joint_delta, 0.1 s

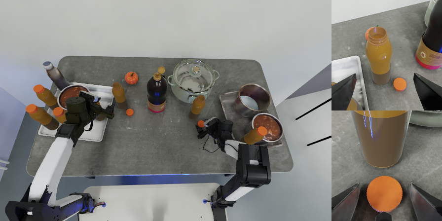R joints -6 100 35 23 -29 -25, 394 -266 12, 68 40 -62, 52 -86 0, 62. L joints -6 78 64 -19 15 10, 413 216 227, 76 -34 -55, -40 -92 0, 71. Camera 6 0 949, 45 -6 -89, -3 -100 5

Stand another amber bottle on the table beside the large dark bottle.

R474423489421478479501 L627520573382605602498
